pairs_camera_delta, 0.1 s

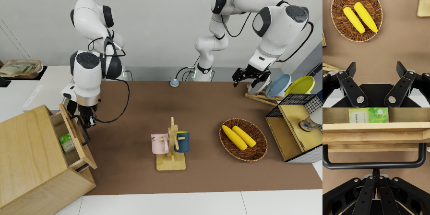R -341 85 726, -32 71 63, -57 -67 47, 1. L 399 -103 769, -6 57 82, -100 -2 -6, 87. Camera 901, 3 -59 -81

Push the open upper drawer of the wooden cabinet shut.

R: position x=-23 y=+14 z=-15 rotation rx=+0.6 ry=+0.4 rz=-1.2 grip=-1
